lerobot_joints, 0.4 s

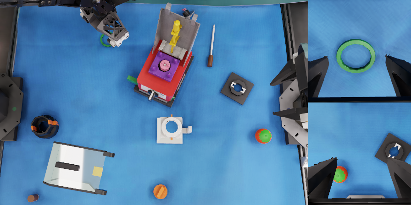R joints 7 -53 49 -3 64 5, -10 -268 226, -1 50 -87, 100 0 -1, 60. L joints 33 21 17 -5 50 -9, 232 136 27, 1 -1 -100, -69 -73 0, 67. Camera -153 3 790, 22 -1 -97, 1 -100 1
{"right_j1.pos": 6.5, "right_j2.pos": -52.6, "right_j3.pos": 48.7, "right_j4.pos": -2.6, "right_j5.pos": 63.5, "right_j6.pos": 5.3, "right_grip.pos": 87, "left_j1.pos": 32.8, "left_j2.pos": 20.8, "left_j3.pos": 16.5, "left_j4.pos": -4.8, "left_j5.pos": 49.6, "left_j6.pos": -8.9, "left_grip.pos": 98}

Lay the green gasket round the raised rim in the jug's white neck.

{"right_j1.pos": 6.5, "right_j2.pos": -52.6, "right_j3.pos": 48.7, "right_j4.pos": -2.6, "right_j5.pos": 63.5, "right_j6.pos": 5.3, "right_grip.pos": 87, "left_j1.pos": 32.8, "left_j2.pos": 22.1, "left_j3.pos": 17.4, "left_j4.pos": -4.9, "left_j5.pos": 48.7, "left_j6.pos": -8.6, "left_grip.pos": 100}
